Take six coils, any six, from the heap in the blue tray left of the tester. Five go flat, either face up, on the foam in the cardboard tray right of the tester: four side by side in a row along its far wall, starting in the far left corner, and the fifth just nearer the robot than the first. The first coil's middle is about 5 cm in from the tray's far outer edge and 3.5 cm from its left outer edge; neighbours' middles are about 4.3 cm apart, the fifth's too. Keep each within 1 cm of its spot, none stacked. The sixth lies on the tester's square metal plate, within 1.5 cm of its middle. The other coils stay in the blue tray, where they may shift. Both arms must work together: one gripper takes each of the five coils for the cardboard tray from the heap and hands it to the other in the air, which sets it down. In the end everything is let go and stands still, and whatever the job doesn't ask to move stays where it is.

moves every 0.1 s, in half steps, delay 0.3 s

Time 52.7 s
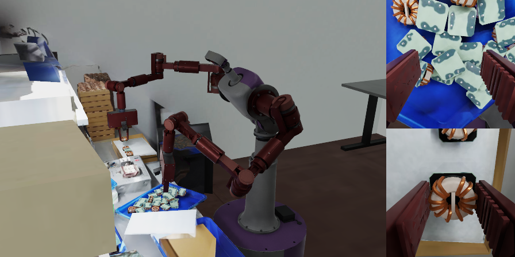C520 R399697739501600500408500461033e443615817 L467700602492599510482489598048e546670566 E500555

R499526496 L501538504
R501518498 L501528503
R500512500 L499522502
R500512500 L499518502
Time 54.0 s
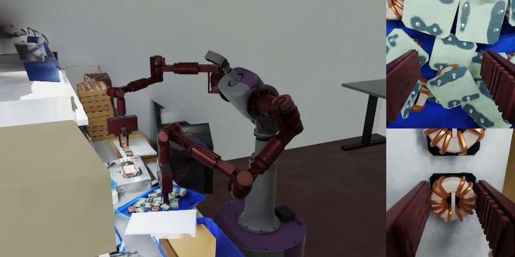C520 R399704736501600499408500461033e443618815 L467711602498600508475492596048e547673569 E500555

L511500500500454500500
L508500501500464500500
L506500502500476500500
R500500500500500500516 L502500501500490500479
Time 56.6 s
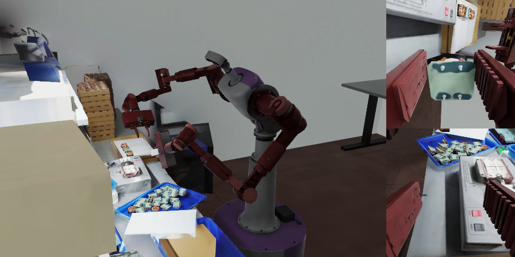C520 R437674696532533411406498465048e454649842 L453675658462534586483406530036e555700597 E500555

R532494469473500486500 L487484553528506512490
R516498486488500493500 L495492526513502505490
R506498496 L497498508
Re505510498
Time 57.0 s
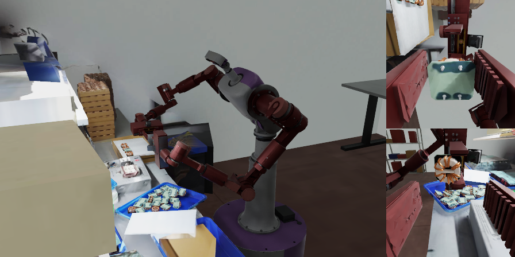C520 R447671686534502406406500466048e460667840 L449671674465502594499400502036e557707613 E500555

Re506510496
hold
hold
hold
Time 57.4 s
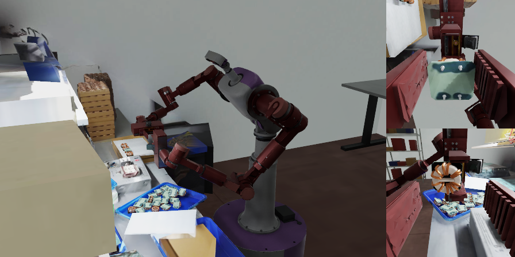C520 R447670685533500406406500467048e462671838 L448670675465500594500400500036e557707616 E500555

R510500484
R521498471
R520498467
R517498470
R514500473e503518475
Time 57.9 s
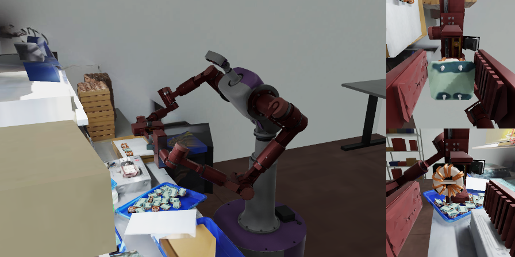C520 R449670683533500406406500467048e462672836 L448670675465500594500400500036e556707616 E500555

R511500474e503518475
R505500485498500499477
R502500494498500499477
R500500500500500500491
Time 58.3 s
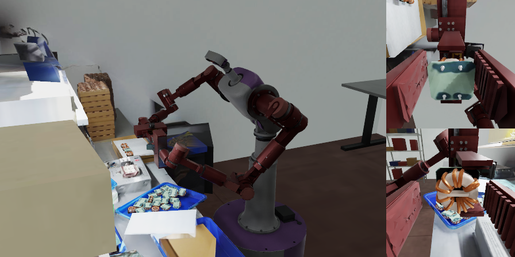C520 R453670677534500406406500466048e462674833 L448670675465500594500400500036e556707616 E500555

R500500500500500500493
R500500500500500500493
R500502500500500500493
R500500500
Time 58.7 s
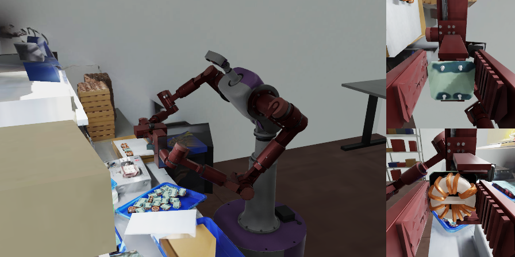C520 R452670676533499406406500467033e462675831 L448670675466500594500400500036e556707616 E500555

hold
hold
hold
L500500500499500502514
L500500500500500500508
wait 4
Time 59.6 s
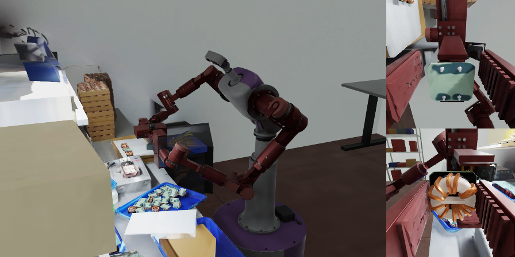C520 R452670676533499406406500467033e462675831 L448670675465500594500400500044e557707616 E500555

hold
R493500521 L507500481
R485500541 L513500464
R470508553520516490490 L521508435483508505500
R461514554540530483490 L528516412468516507500
R456516550550536484490 L524520398452522508500
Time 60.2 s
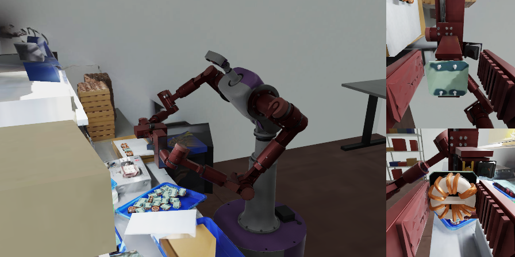C520 R450671681532502405405504469033e461668838 L450671670467502594500400502044e555705610 E500555

R460516541553538483490 L522526399443526509500
R465520538554538481490 L523524402443526511500
R459510536553538483504 L522524397443526511500
R457510537555538484500 L520524397441526511500
